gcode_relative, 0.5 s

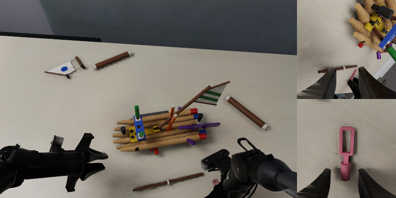R 149 -239 23, -9 -4 -100, 47 -88 -1, 33. L 188 124 102, 34 -69 -64, 68 -29 67, 26. Camera -8 -31 734, 55 6 -83, 10 -99 0

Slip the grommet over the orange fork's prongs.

T1 G91 G1 X2.1 Y-1.4 Z-4.8 A-0.8 B0.7 C0.1 S33.6
T2 G91 G1 X0.0 Y0.0 Z0.0 A0.0 B0.0 C0.0 S27.3
